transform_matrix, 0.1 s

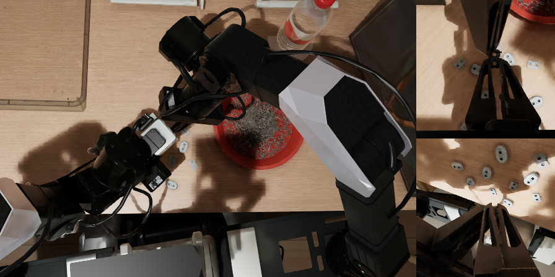R 253 -35 85, -30 45 -84, -14 -89 -43, 3. L 232 -17 82, 41 -60 -69, -82 -57 0, 8. Camera 149 -19 850, 10 -9 -99, -14 -99 8
right matrix: 0.943 -0.145 -0.301 0.253 0.006 -0.893 0.450 -0.035 -0.334 -0.426 -0.841 0.085; gripper: 0.003
left matrix: 0.393 -0.822 0.412 0.232 -0.566 -0.570 -0.596 -0.017 0.724 0.001 -0.689 0.082; gripper: 0.008

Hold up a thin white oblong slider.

right matrix: 0.943 -0.145 -0.301 0.253 0.006 -0.893 0.450 -0.034 -0.334 -0.426 -0.841 0.085; gripper: 0.018
left matrix: 0.394 -0.822 0.412 0.232 -0.566 -0.570 -0.596 -0.017 0.724 0.002 -0.689 0.082; gripper: 0.003
